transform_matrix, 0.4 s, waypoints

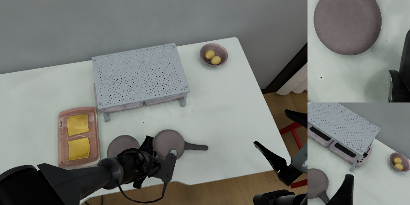R 163 -241 405, 81 36 -47, 51 -82 25, 84. L 206 14 122, 18 -24 -95, -86 43 -27, 20. Camera 63 28 859, 41 -8 -91, -19 -98 0
right matrix: 0.294 0.513 0.807 0.163 0.442 -0.821 0.362 -0.241 0.848 0.250 -0.468 0.405; gripper: 0.084
left matrix: -0.471 -0.863 0.183 0.206 -0.873 0.426 -0.235 0.014 0.125 -0.271 -0.954 0.122; gripper: 0.020

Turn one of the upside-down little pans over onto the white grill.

right matrix: 0.077 0.560 0.825 0.185 0.546 -0.716 0.435 -0.212 0.834 0.417 -0.361 0.419; gripper: 0.081
left matrix: -0.506 -0.808 0.302 0.227 -0.649 0.125 -0.751 0.023 0.569 -0.576 -0.587 0.235; gripper: 0.000
